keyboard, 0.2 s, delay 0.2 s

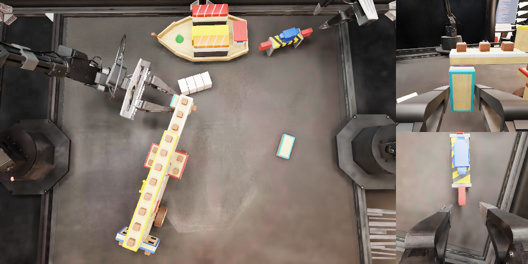R 320 592 375, -47 87 -13, -32 -3 95, 34. L -65 606 155, 95 1 -32, -32 1 -95, 31. Camera 697, 0 99 13, 100 0 0

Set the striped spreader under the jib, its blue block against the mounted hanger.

R> a2 f13 s1 x1 L> x31
